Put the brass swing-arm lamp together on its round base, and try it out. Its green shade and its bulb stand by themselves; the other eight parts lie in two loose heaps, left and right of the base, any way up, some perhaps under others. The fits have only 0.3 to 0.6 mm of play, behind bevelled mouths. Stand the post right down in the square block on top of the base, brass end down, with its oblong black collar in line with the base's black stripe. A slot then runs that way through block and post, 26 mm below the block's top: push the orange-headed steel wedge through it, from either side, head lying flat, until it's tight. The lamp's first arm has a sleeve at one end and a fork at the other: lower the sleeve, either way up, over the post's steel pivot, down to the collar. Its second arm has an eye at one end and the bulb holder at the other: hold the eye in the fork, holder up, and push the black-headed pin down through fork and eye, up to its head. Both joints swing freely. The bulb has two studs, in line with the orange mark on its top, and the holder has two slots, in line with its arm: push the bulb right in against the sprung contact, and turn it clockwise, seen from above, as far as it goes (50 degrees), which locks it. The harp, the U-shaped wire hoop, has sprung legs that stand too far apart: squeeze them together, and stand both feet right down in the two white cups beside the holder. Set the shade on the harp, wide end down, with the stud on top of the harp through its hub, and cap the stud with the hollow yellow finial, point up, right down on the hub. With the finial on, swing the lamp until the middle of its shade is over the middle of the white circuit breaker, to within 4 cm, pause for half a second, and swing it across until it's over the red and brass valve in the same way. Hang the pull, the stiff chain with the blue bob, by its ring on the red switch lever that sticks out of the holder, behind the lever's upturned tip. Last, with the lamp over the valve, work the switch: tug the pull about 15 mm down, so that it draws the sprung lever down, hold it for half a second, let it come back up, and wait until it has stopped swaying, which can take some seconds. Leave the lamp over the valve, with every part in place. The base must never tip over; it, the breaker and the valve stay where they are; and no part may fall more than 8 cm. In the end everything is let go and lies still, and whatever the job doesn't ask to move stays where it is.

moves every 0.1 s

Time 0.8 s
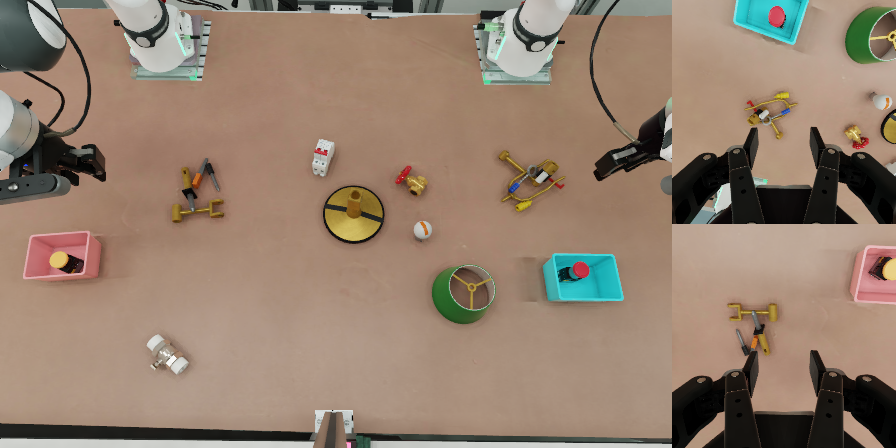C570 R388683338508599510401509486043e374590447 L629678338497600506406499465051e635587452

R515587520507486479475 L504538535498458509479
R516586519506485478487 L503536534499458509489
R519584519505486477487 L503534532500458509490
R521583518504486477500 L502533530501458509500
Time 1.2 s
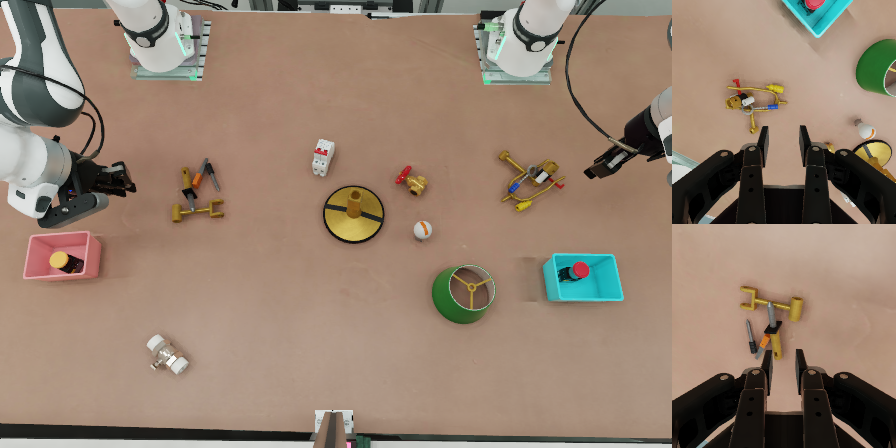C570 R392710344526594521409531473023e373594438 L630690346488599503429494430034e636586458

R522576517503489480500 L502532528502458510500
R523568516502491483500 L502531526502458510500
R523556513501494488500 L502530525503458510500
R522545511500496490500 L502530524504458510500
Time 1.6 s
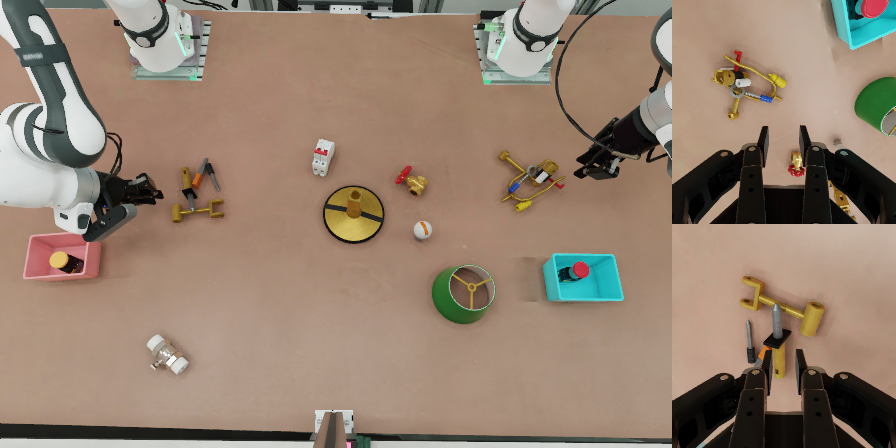C570 R398734350538588528418546466023e371601427 L631703353477597500469493405034e636586461

R520534508499498493500 L501529524506458510500
R518526507498499495500 L501529523506459510500
R516520506498500496500 L500529521507459510500
R514516506498501497500 L499530520508459510500
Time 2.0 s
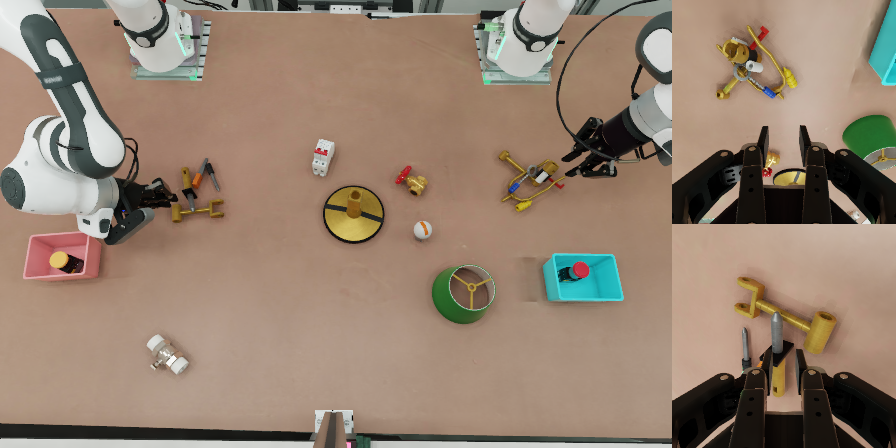C570 R402741352539587529420548465023e371603423 L631712358469595497504498400034e637586461

R513513505498501497500 L498533518510460511500
R511512505498501497500 L498536517511460511500
R509508503498501497500 L497543514512461511500
R507504502498500497500 L495548513513461511500
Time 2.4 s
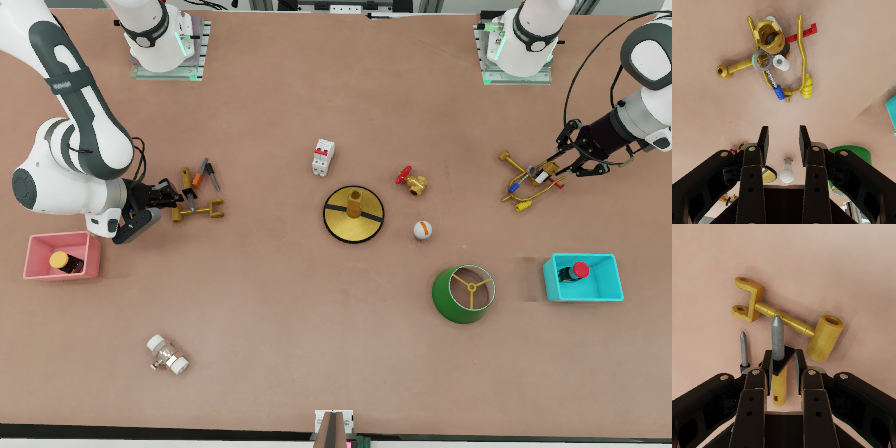C570 R404745353540587529420548465023e372604422 L629723364460591493542512410034e637586458

R506501501 L493550510512467509500
R506499500 L491549507511473508500
R506499500 L489542502508481505500
R505499500 L486536498505487503500
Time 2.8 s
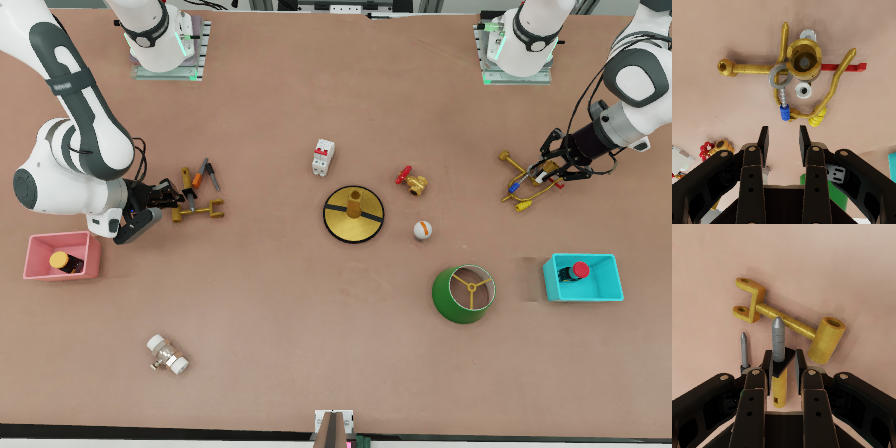C570 R404745353541587529421549464023e372605422 L627737367455589492562525426034e638588447

R504499500 L485528495502493501500
R502499501 L486522492500497501500
L489517492
R500498501 L491514492
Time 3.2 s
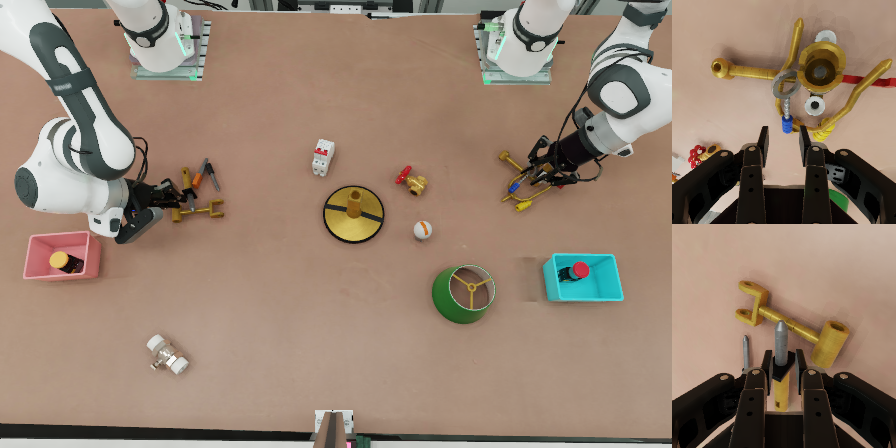C570 R405745353542587528421550464023e372605422 L624744367454588492565527429034e638591440

R500498501 L494510493
R499498501 L496506493
R499498501 L497503494
R499498501 L498501494
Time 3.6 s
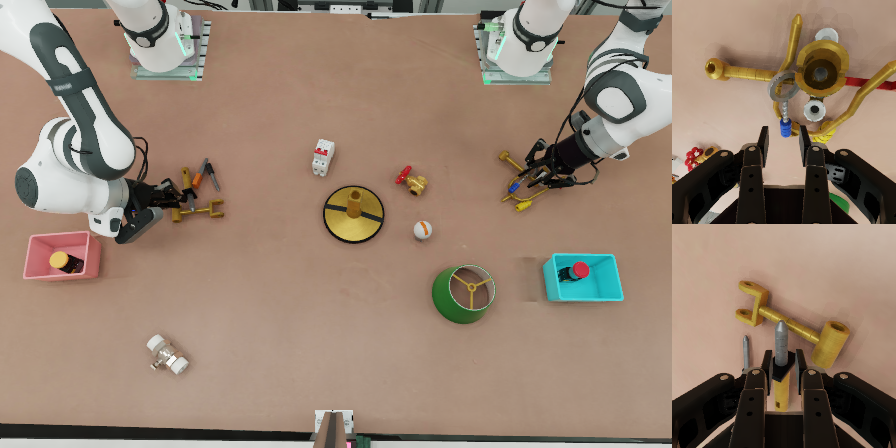C570 R405745353542586528421550464023e372605422 L623746367454588492565528429034e638592438

R499498501 L498500495
R499498501 L498500495
R500498501 L498500497
R500498501 L498501498
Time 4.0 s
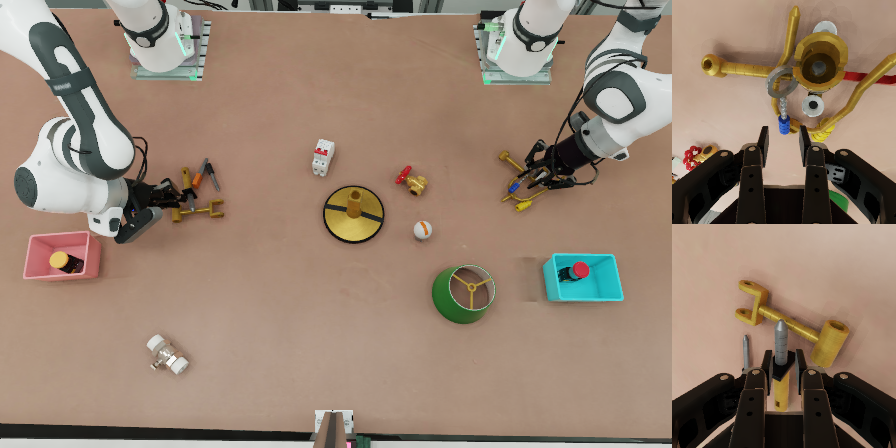C570 R405745353542587527421550464023e372604422 L622745366454588491565526429034e637592438

hold
hold
hold
hold
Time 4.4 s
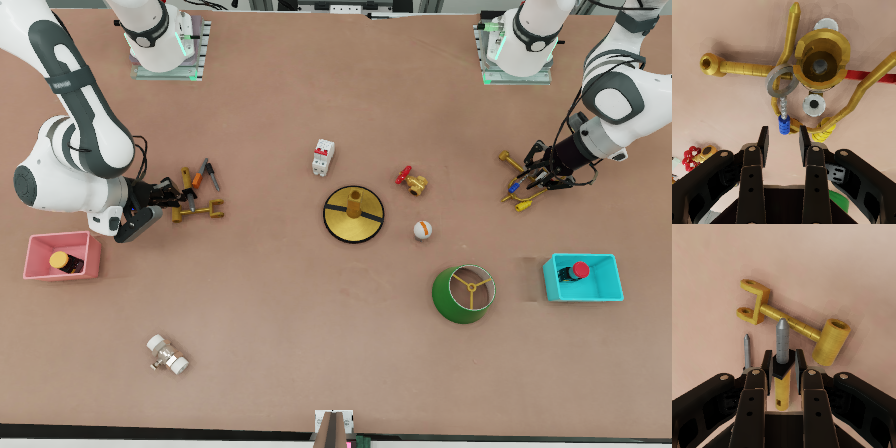C570 R405745354542587527421550464023e372604422 L622746366454588491565526429034e637592437

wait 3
R501501502 L501501502
R503501504 L502503503
R503501504 L500507503
R502501503 L498511502
R502502502 L496513502
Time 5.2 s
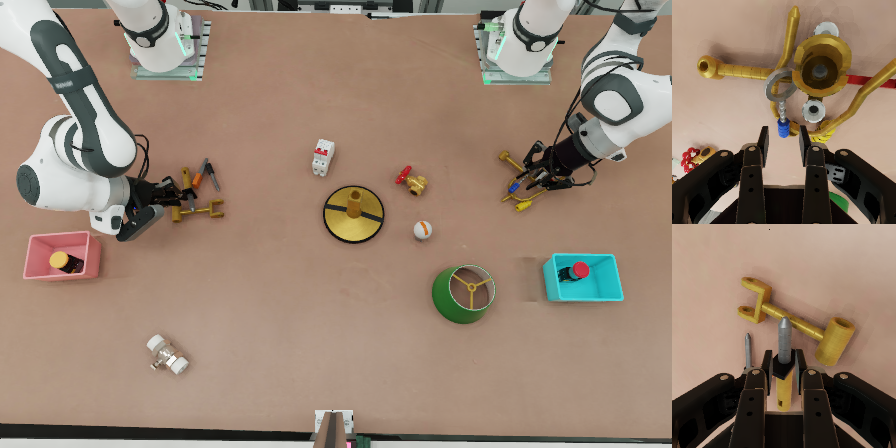C570 R406745355542586528421550464023e372604422 L622747366454588490565526429034e637593436

R503504502 L494514500
R504506502 L493513499
R505508502 L493512498
R505510502 L493510498
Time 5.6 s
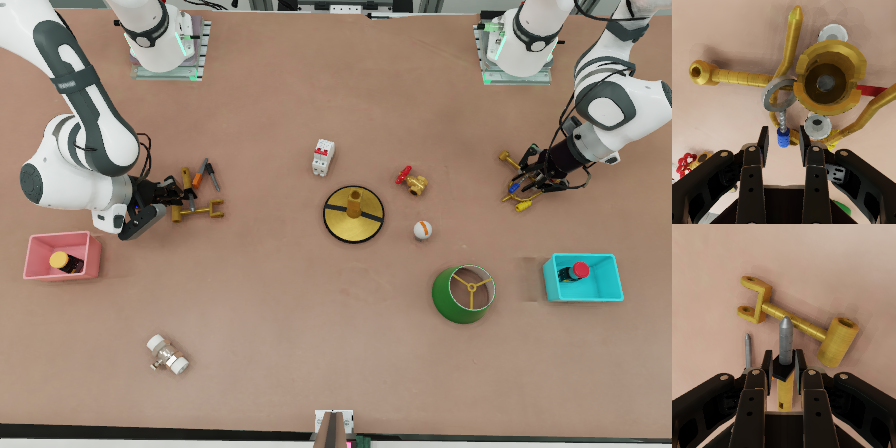C570 R406746356542587527421550464023e372604422 L621751366454588491565526429034e637594432

R506511502 L494508498
R506512502 L496505499
R506513501 L497502499
R506515501 L498500499
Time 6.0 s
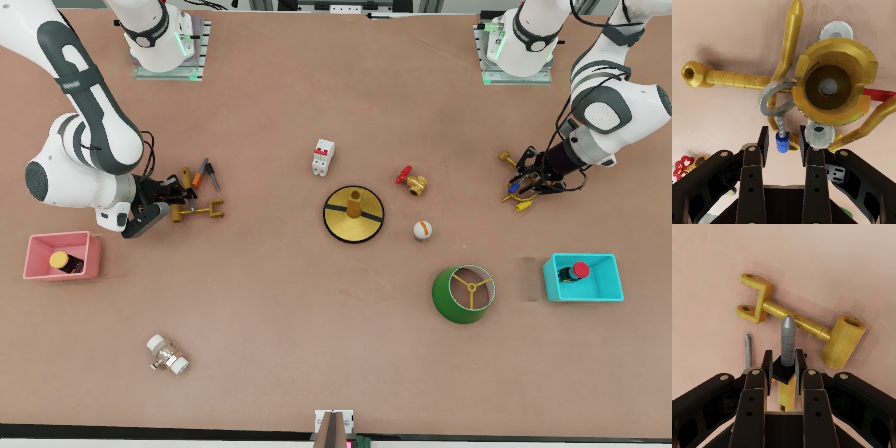C570 R407748357542587527421549464023e372604422 L620753366454588491565527429034e637595430

R507516500 L498499500
R507517500 L498499500
R508518499 L498500500
R508518499
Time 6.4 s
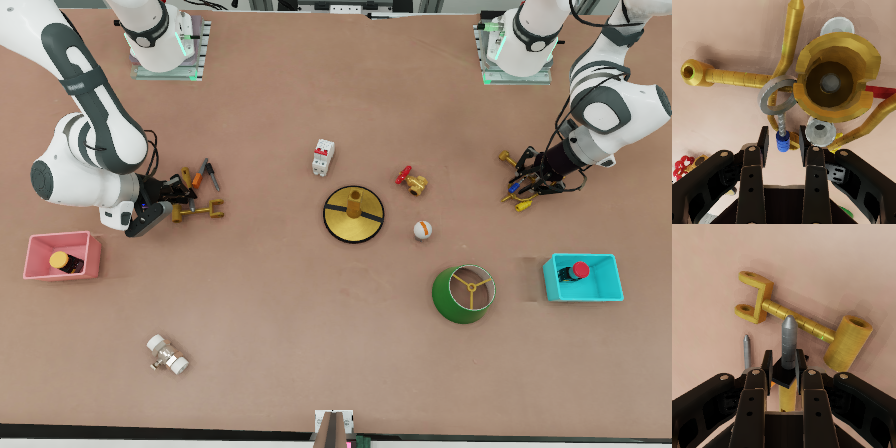C570 R408750358542587527421549464023e372604422 L620753365454588491565526429034e637595430

R508517498
R506515498
R505512497
R504510496
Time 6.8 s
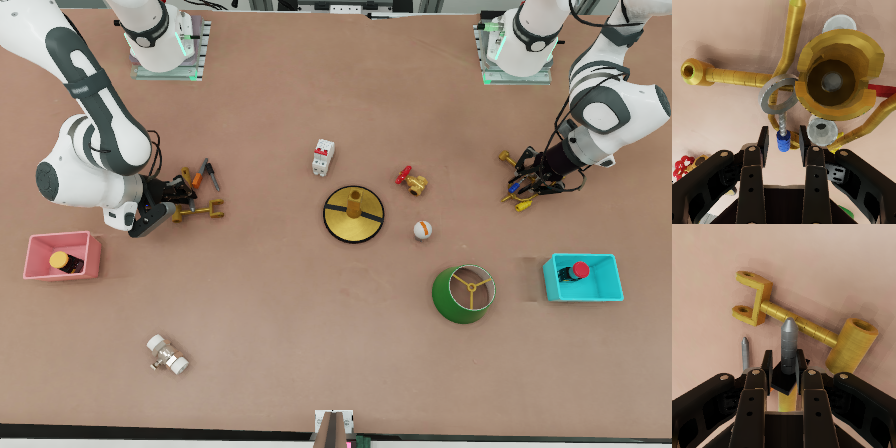C570 R409751358542587527421549464023e372605421 L620753365454588491565526429034e637595430

R504509496
R504509496
R504509496
R503507496
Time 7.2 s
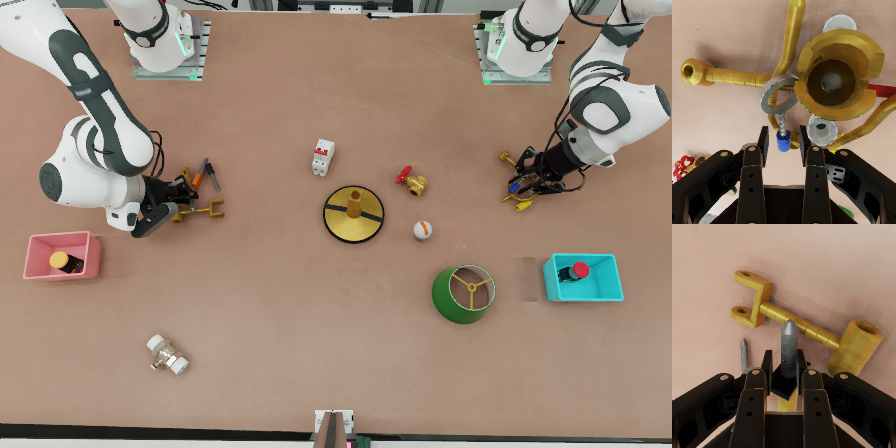C570 R410753359542587527421549464023e373606420 L620753365454588491565526429034e637595430

R502504495
R500501494
R499499495
R498498498
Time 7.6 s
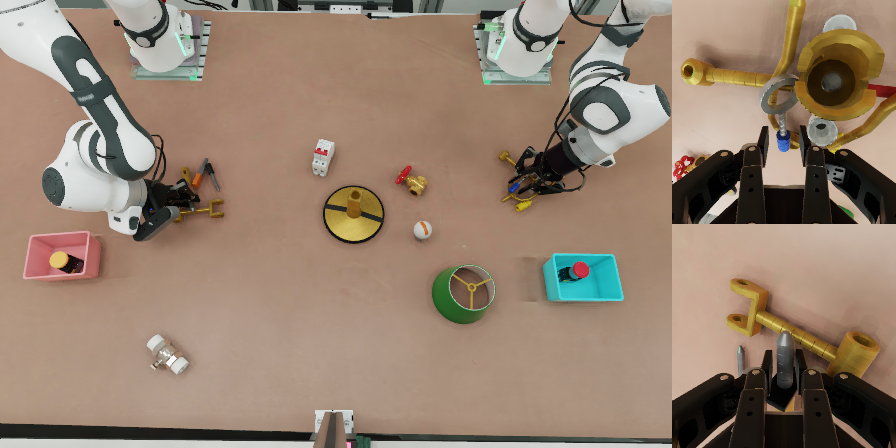C570 R410754357542587527421549464023e373607419 L620753365454588491565526429034e637595430

R499498501
R500498503
R500498503
R500498503
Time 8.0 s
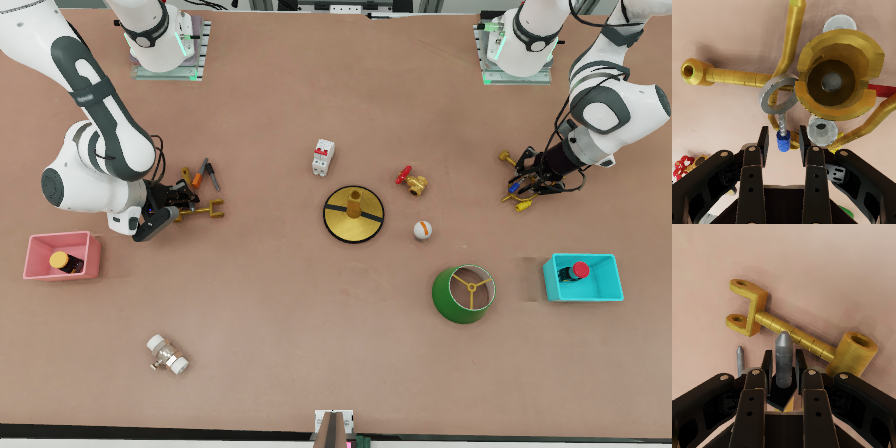C570 R410754357542587527421550464023e373607419 L620753365454588491565526429034e637595430

R500498502
R500498501
hold
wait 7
R499499501500501501476 L500500501500500500465
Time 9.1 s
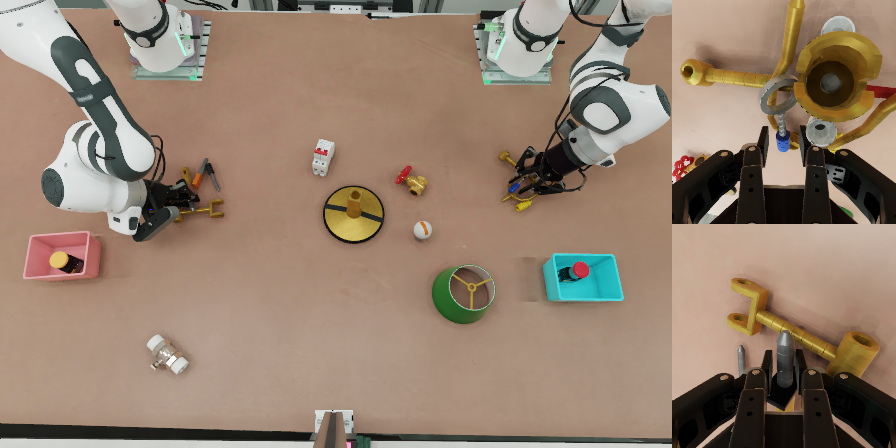C570 R410754357542586528421550464023e373607419 L620753365454588491565526429034e637595430

R499499501500501501476 L500499501500500500465
R499499501500501501477 L499499501500500500466
R500499501500501501485 L499499501500500499483
R499499501500501501485 L500499501500500499486
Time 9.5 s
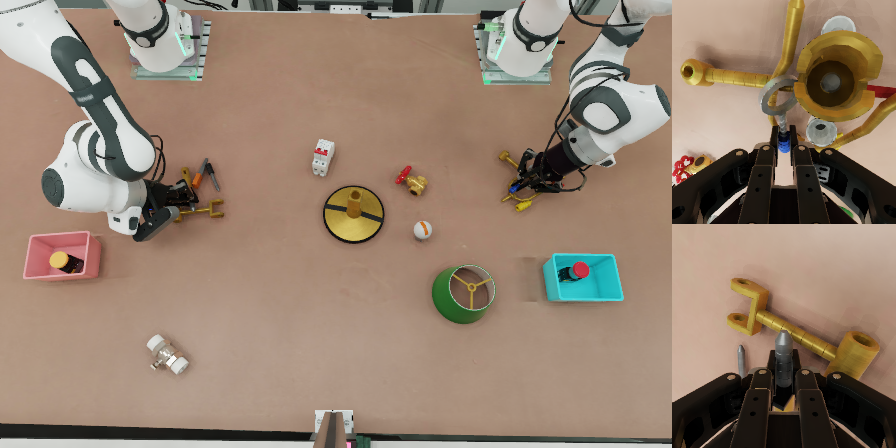C570 R410754357542587528421550464015e373607419 L620753365454588491565526429014e637595430

R499499501500501501485 L500499501500500500486
L500499501500500500486
hold
hold
hold
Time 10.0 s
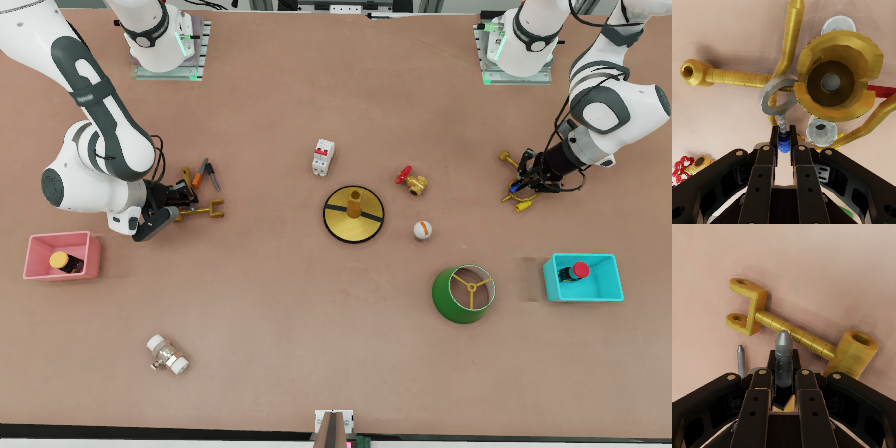C570 R410754357542587527421550464015e373607419 L620753365454588491565526429014e637595430

hold
hold
hold
hold
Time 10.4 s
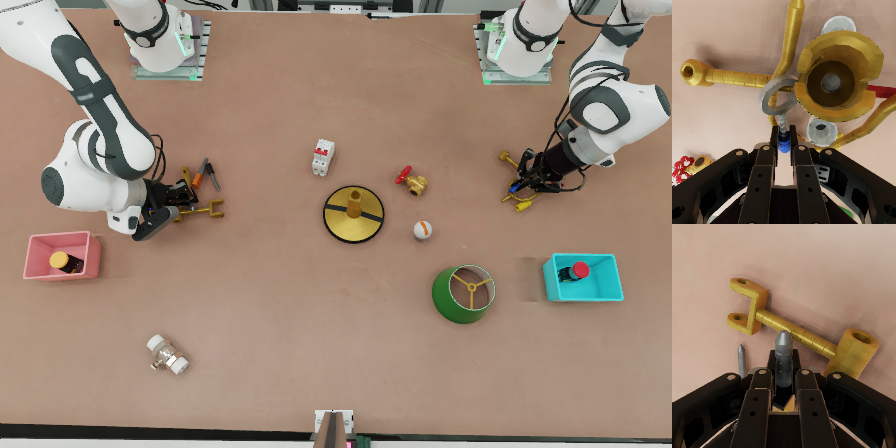C570 R410754357542587527420549465015e373607419 L620753366454588491565526429014e637595430

hold
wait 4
R501496499 L500492500
R500492499 L500484500
R501485500 L501470500
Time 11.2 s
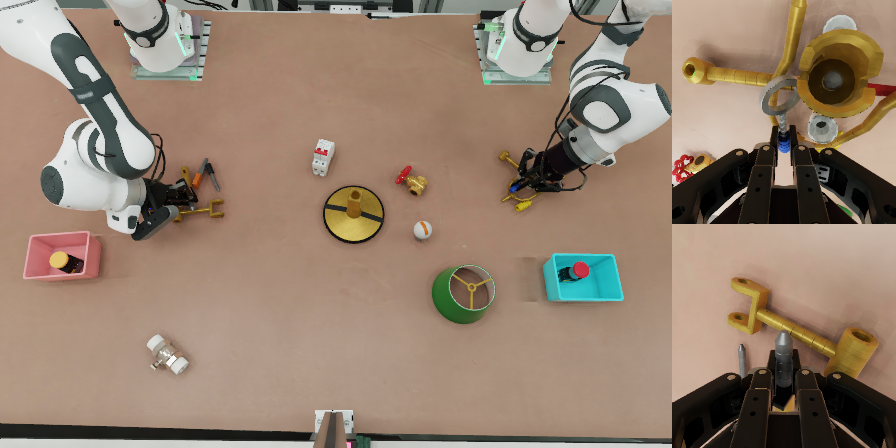C570 R410753357541587527420549464015e373606420 L620752365454588490566526429014e637594432

R501480500 L501458500
R501474502 L518445499492506500490
R500471504 L534436498485511500490
R500472504 L556442497478516498490
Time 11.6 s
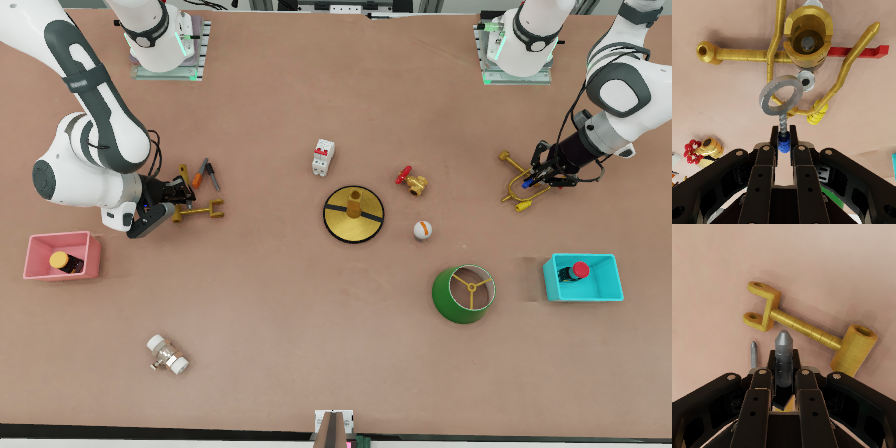C570 R410747356542587526420549465015e373604423 L625738363455588484563519425014e637590443

R499474505 L571450497474520497490
R498482505 L580468496471522495490
R497490505 L582483494470523494490
R497497504 L581501490469523492490
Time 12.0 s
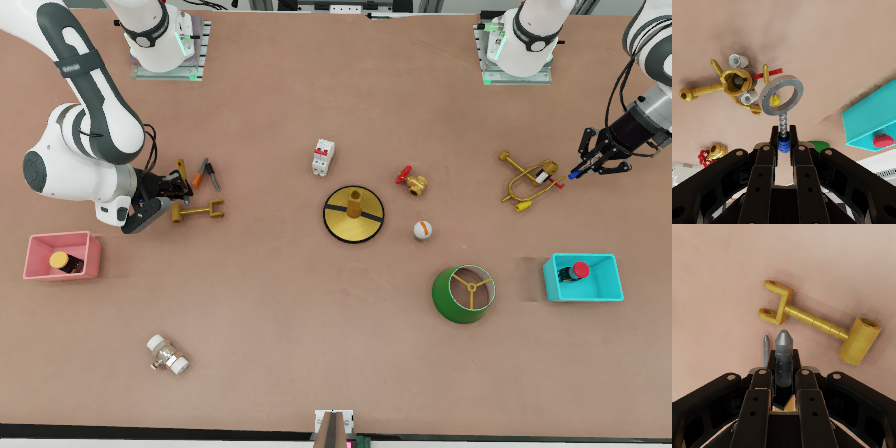C570 R411741357542587525420549464015e374601427 L648728362454583467547491412014e642587454

R497500504 L578514485469522491490
R497501503 L570528481472519491490
R497500502 L565541479475517490490
R497500500 L552549480482513492490
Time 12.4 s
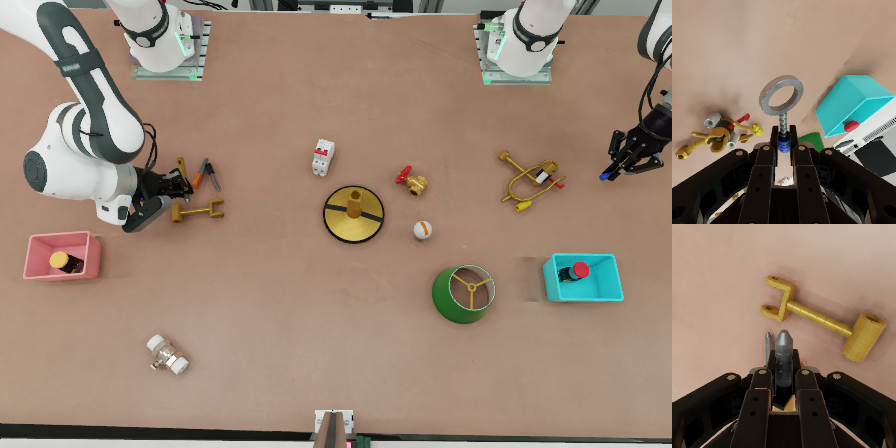C570 R411741358542587527420549465015e374601427 L667732361455575451529461413014e648590447

R496500499 L542553481486510493490
R497500498 L530550483491508495490
R498500497 L523544485493506496490
R500500497 L517537487495504498490
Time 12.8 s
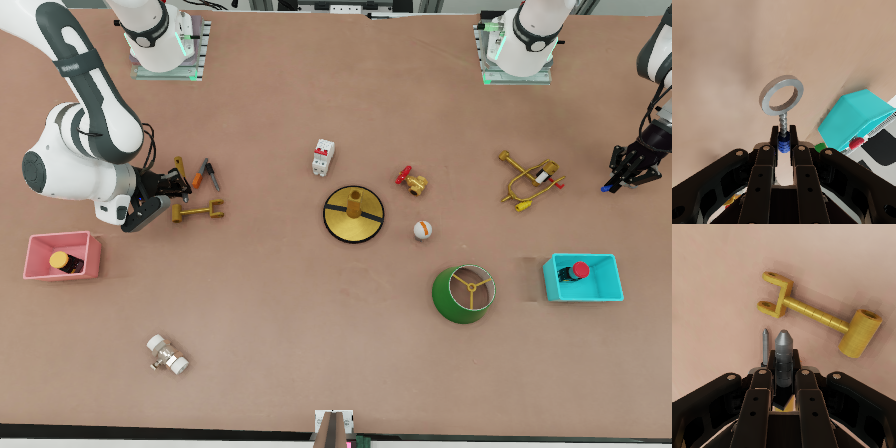C570 R410741358541587527420549465015e373601427 L674744359455572448522452415014e655596433

R501500497 L514531489496503498490
R502500497 L511525491497502499490
R502500498 L510522492498502499490
R502500498 L508519492498502499490
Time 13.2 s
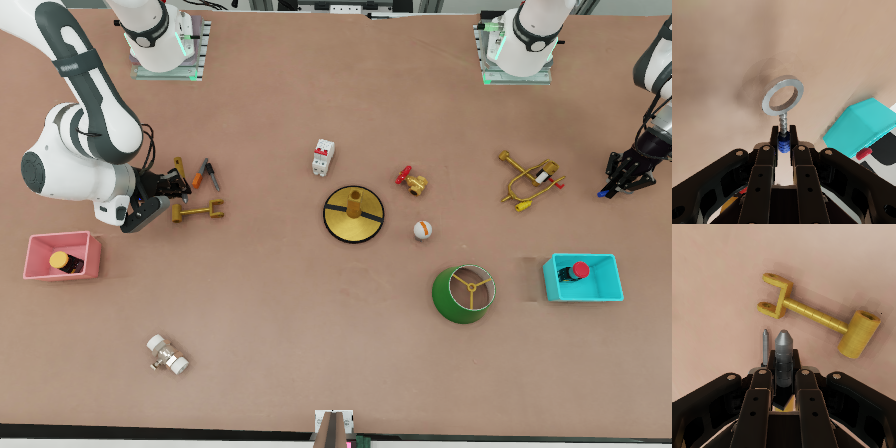C570 R410741358541587527420549464015e373601427 L676750358455572447521451415014e658600428

R501501499 L508517492498502499490
R501502499 L507514492498502499490
R501502500 L506511493
R501502500 L506509493
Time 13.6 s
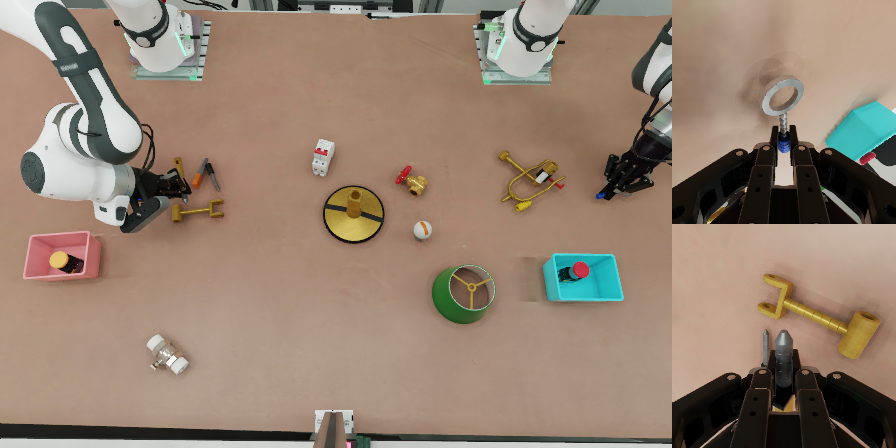C570 R410741357541587527420549464015e373601427 L676752358455572448520451415014e659601426

R501502500 L506508493
R501502500 L506507493
R501502500 L506507493
R501502500 L505508494
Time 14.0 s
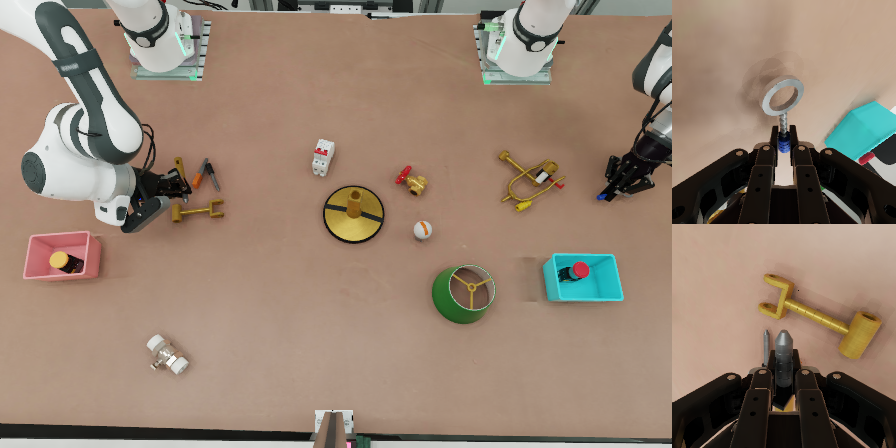C570 R410741358541587527420549464015e373601427 L677753357455572447519450416014e659602425

L504507496
L502505498
hold
hold
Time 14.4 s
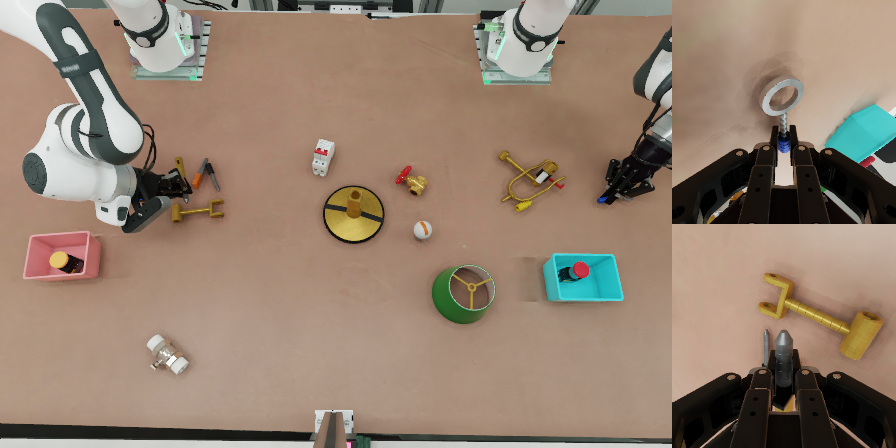C570 R410741358541587528421549464015e373601426 L678755356454571447519449416014e661604423

L499499501
L499499501
L499499502
L499499502
L499499502
L499499502
L499499502
L499499502
L499499502
L499499502
R507497499500499498490 L499499502500500500515
R514493498499497497490 L499499502500500500515
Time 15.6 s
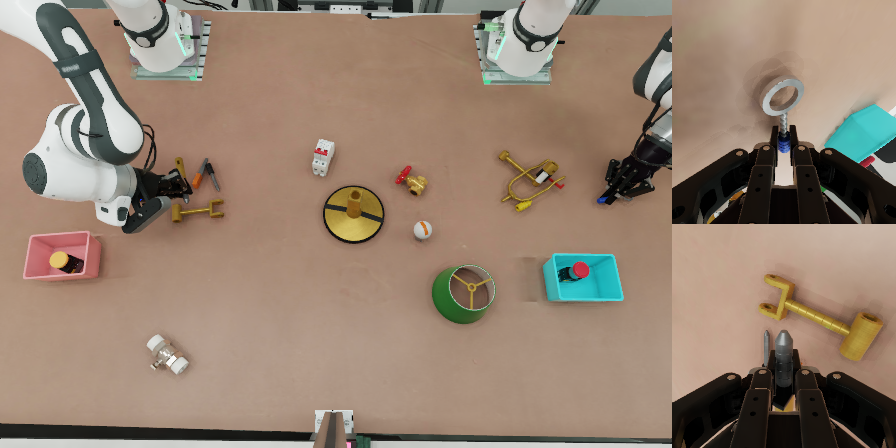C570 R411741357541587527421549464015e374601426 L678754355454571447519449416018e661604423

R528485497498495494490 L499499502500500500515
R540477497497492491490 L499501503501500500507
R557466497495488486490 L498502504
R570456497493486481490 L499502503
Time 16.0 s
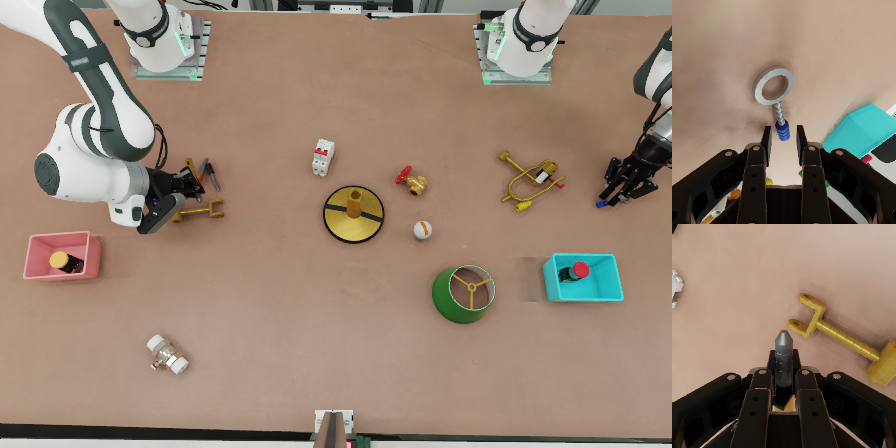C570 R422736356544585528427552456015e375601427 L678754355454571446519449416028e660603424

R578448496491484477490 L502497507
R580443497489483476490 L506492511
R579440497487482475490 L511480518
R578439498486482474490 L515469523
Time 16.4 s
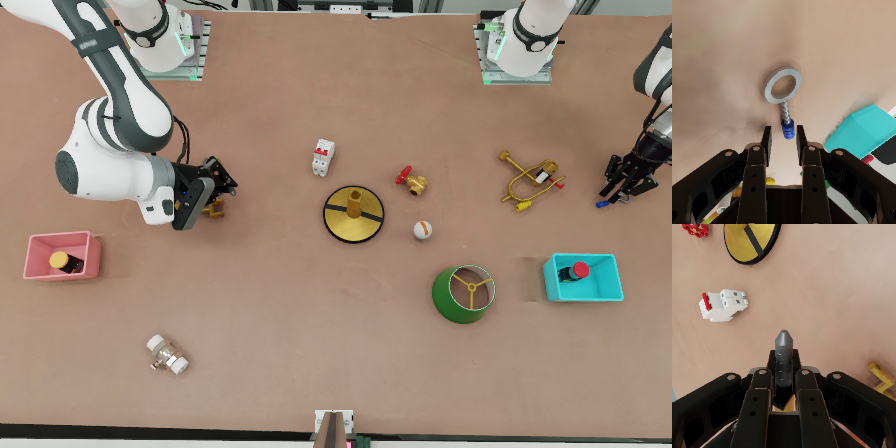C570 R446723353556578528448560439015e377600427 L679753358455572447519450416028e660602426

R577439498485482473490 L504447519
R577439498484483472490 L490428513
R577440498482483471490 L465421500
R578441497480483470490 L447422490
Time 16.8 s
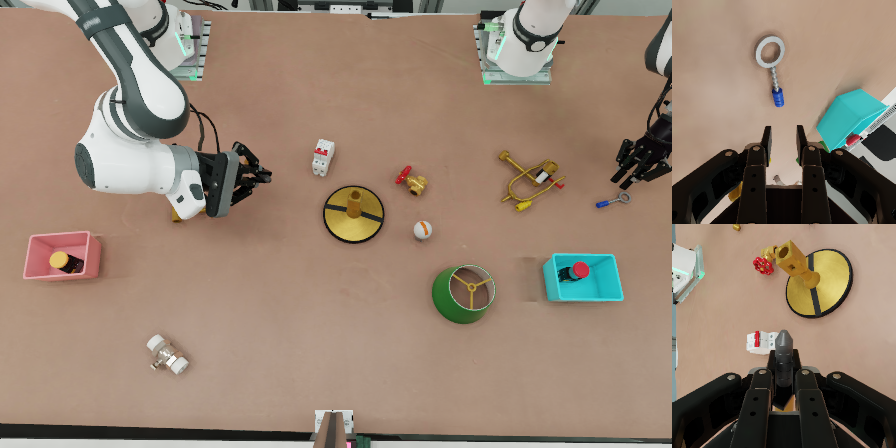C570 R471704352571565528480556420015e380600428 L675736360455571446520449416028e653593440

R578445496478483469490 L433432482
R579449494477484468490 L426442476
R578456492475486467490 L426451473
R578462489474487467490 L429455469
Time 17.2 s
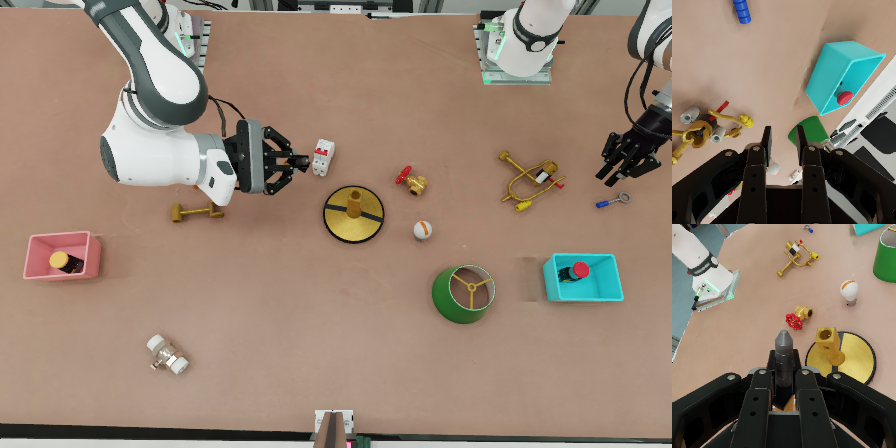C570 R490691353581552527506540408015e381602426 L655723354454572448518450415028e644587454

R574472488474490468490 L437459469
R571478487475491469490 L444462470
R562492487478494473490 L454465474
R553503487481496477490 L461467477
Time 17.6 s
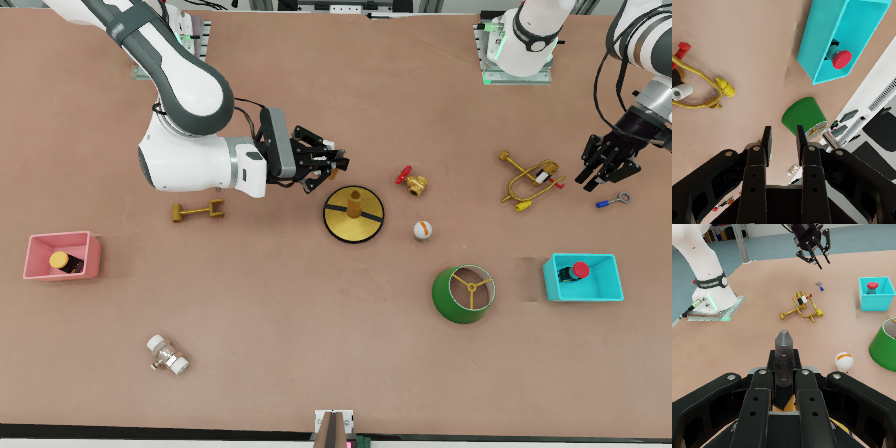C570 R508687351589536526524512404015e384607419 L638714348455573449517450415028e638586460

R537513488488499483490 L469468479498498502500
R525518490492500488490 L473469480498498502500
R516517492496502491490 L482475483498498502500
R511513493498502493490 L488480485499498502500
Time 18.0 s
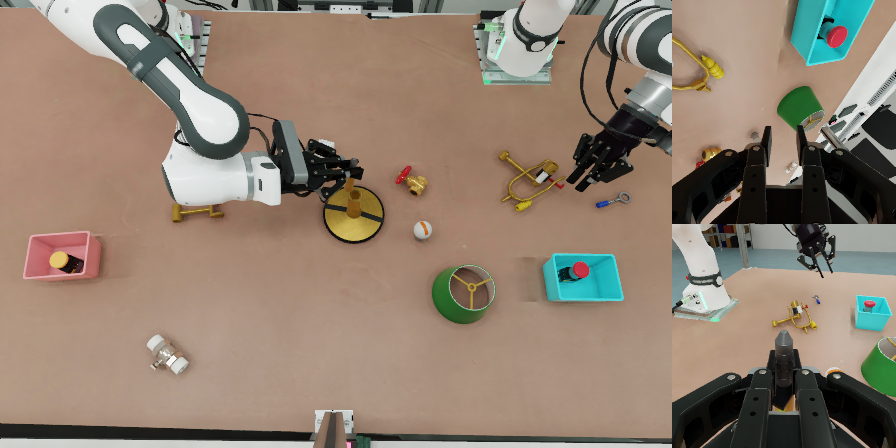C570 R514694350592531526527503404015e385614413 L632710346455573448516450415028e637586464

R510509495498502494490 L493484487499498502500
R509506496498502495490 L496487488499498503500
R509502496498503496490 L496487488499498503500
R509499496499503496490 L496487488499498503500
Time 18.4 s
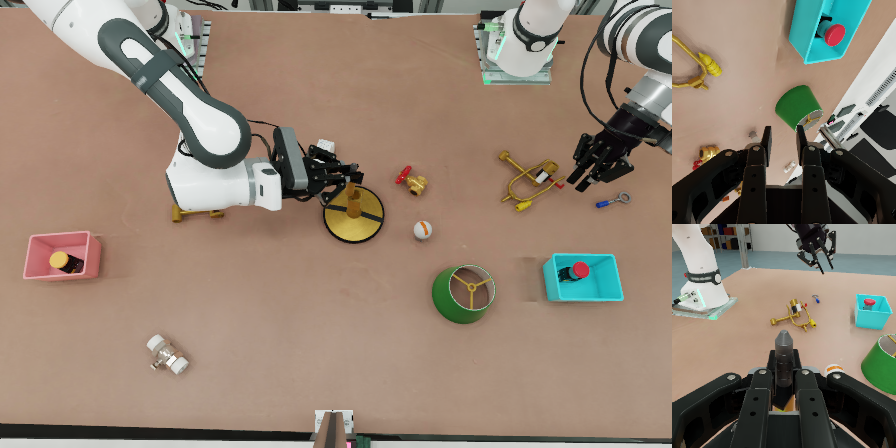C570 R514697350592530526527502404015e385617411 L631709345455572448518450415028e637586464

R509496497499502496490 L496488489
R509495497499502496490 L496491492
R509495498499502496490 L497495496
R509496498499502496490 L498499500
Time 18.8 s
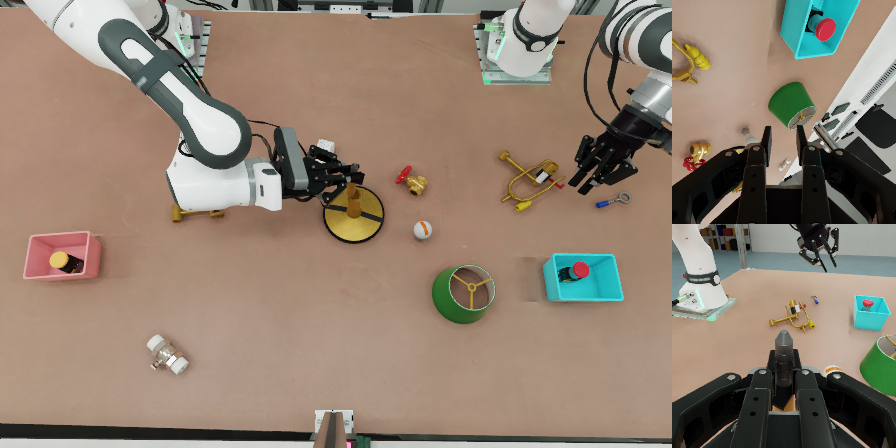C570 R515696349592529526526502403015e385617411 L630706342455571446519449416028e637586464

R508497498499502497490
R505499498
R502500498
hold
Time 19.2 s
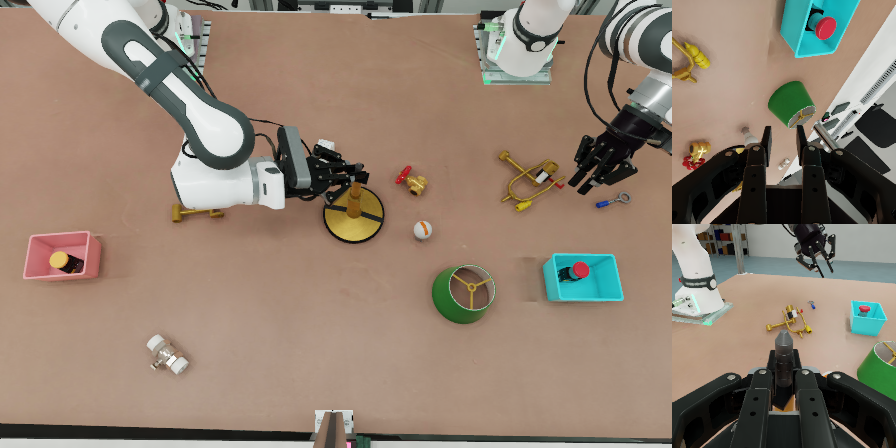C570 R517696349593527524525501403015e386617411 L630706342454571446520449416028e637586464

R499500499 L501501502
L501501502
hold
hold
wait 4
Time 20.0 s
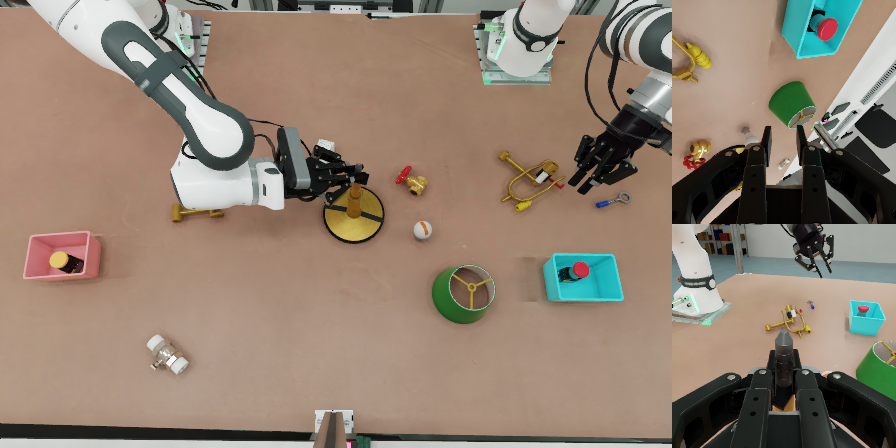C570 R517696349593527524525500403015e386617411 L630706343454571447520450416028e637586464

R499502500
R499504500
R499506501500501499490
R500508501
R500508501
R499507502
